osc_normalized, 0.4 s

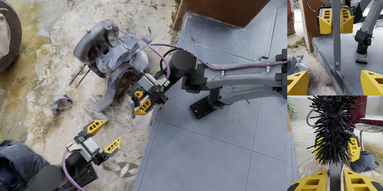R 94 -16 447, -26 96 5, 96 26 -3, 14. L 72 77 417, 25 -96 -7, -97 -26 2, 58. Camera 1 2 976, 21 -11 -97, -48 -88 0

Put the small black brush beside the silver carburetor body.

[0.000, 0.000, 0.000, 0.000, 0.000, 0.000, 1.00, 0.052, -0.266, 0.033, 0.011, 0.002, -0.002, -0.24]
